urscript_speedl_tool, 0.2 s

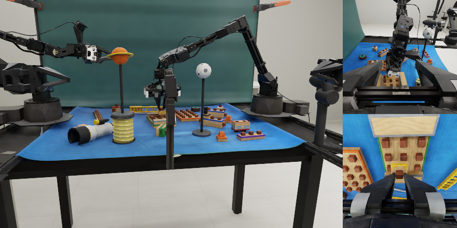R -43 206 1030, -6 97 25, -96 1 -28, 12. L -220 -13 957, 99 5 15, 15 -4 -99, 56. Camera 274, 0 22 98, 100 0 0

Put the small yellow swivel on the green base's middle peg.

speedl(in_tool([0.013, 0.008, 0.009, 0.00, 0.00, 0.00]), a=5) # right
rq_move(255) # right
speedl(in_tool([0.000, 0.000, 0.000, 0.00, 0.00, 0.00]), a=5) # left
rq_move(0) # left
